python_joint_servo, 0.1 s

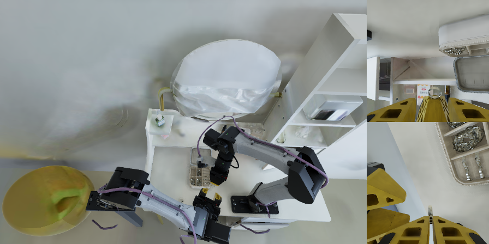R joints 48 80 54 -75 -28 -20, 62 -126 105, -46 20 -87, 79 -37 -50, 2. L joints -107 115 78 -42 -58 104, 19 -109 98, 78 -35 -52, 41 91 1, 30. Camera -191 19 896, 57 -1 -82, 2 -100 3
right.servo_j([0.838, 1.390, 0.941, -1.308, -0.488, -0.348])
right.gripper.move(0.002)
left.servo_j([-1.869, 2.005, 1.364, -0.732, -1.009, 1.818])
left.gripper.move(0.030)

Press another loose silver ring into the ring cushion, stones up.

right.servo_j([0.870, 1.384, 0.954, -1.266, -0.376, -0.386])
right.gripper.move(0.000)
left.servo_j([-1.886, 1.986, 1.394, -0.815, -1.012, 1.539])
left.gripper.move(0.032)
